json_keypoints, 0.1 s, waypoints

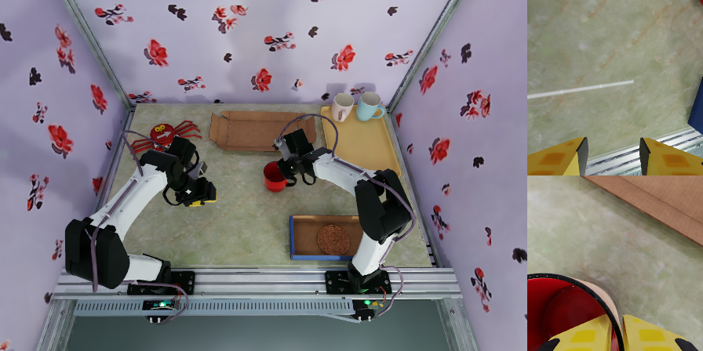R 381 -86 81, 46 28 -84, 52 -85 0, 7. L 219 165 138, 2 -41 -91, 5 -91 41, 34. Camera -174 2 949, 51 -1 -86, -1 -100 1
{"right": {"points": [325.2, -119.6, 181.5, 373.9, -74.5, 80.6, 387.9, -97.5, 80.7]}, "left": {"points": [216.6, 214.7, 247.1, 219.9, 140.8, 148.9, 217.2, 189.7, 126.7]}}

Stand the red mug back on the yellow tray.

{"right": {"points": [333.2, -160.9, 230.0, 385.6, -117.4, 130.7, 395.8, -134.6, 130.6]}, "left": {"points": [216.7, 215.4, 246.6, 219.8, 141.0, 148.6, 217.2, 190.5, 126.1]}}
